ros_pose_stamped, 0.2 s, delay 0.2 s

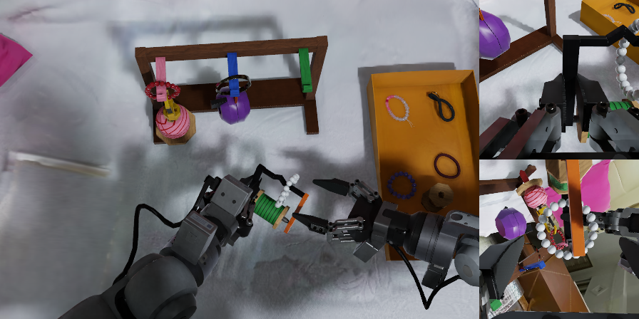R 430 -50 199, 31 92 -24, -80 39 46, 86. L 460 34 180, 73 -42 -53, -50 -87 0, 12. Camera 146 40 1229, 32 2 -95, 7 -100 0
right_pose: {position: {x: 0.4301, y: -0.0501, z: 0.1993}, orientation: {x: -0.290, y: 0.733, z: 0.469, w: 0.398}}
right_gripper: {position: 0.0861}
left_pose: {position: {x: 0.4603, y: 0.0340, z: 0.1802}, orientation: {x: 0.846, y: -0.226, z: 0.467, w: 0.125}}
left_gripper: {position: 0.0120}

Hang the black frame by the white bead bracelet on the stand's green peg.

right_pose: {position: {x: 0.4381, y: -0.0355, z: 0.1933}, orientation: {x: -0.269, y: 0.735, z: 0.476, w: 0.402}}
right_gripper: {position: 0.0864}
left_gripper: {position: 0.0000}
